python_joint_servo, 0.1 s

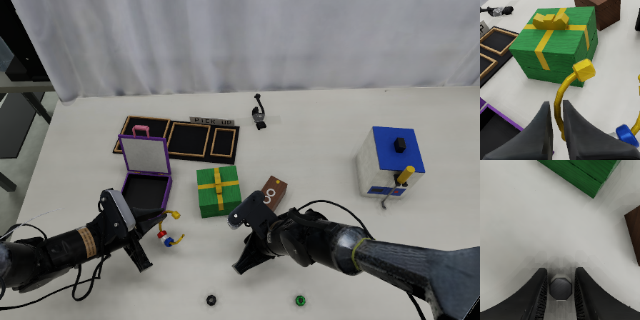R joints 43 116 -59 6 13 -8, 303 -3 18, 29 30 -91, 72 -70 -1, 20. L joints 11 105 -24 65 -54 -1, 319 190 82, 60 -63 -48, -78 -58 -23, 4. Camera 75 18 655, 56 3 -83, 5 -100 0
right.servo_j([0.748, 2.016, -1.031, 0.107, 0.234, -0.137])
right.gripper.move(0.020)
left.servo_j([0.186, 1.832, -0.414, 1.143, -0.940, -0.021])
left.gripper.move(0.004)

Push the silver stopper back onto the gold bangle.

right.gripper.move(0.014)
left.gripper.move(0.000)
